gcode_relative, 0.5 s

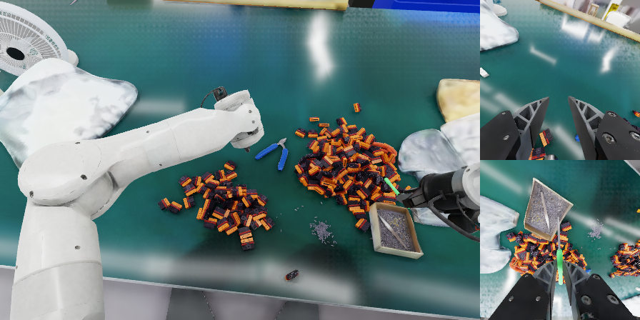R 404 -336 183, 32 17 -93, -42 91 2, 7. L 614 121 178, 68 23 -70, 47 -86 17, 32. Camera 98 28 724, 56 6 -82, 10 -100 0

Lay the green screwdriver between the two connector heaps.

T1 G91 G1 X24.2 Y69.7 Z55.5 A-0.2 B0.0 C15.2 S0.0
T2 G91 G1 X-2.4 Y74.0 Z55.8 A-0.6 B1.8 C15.5 S31.9
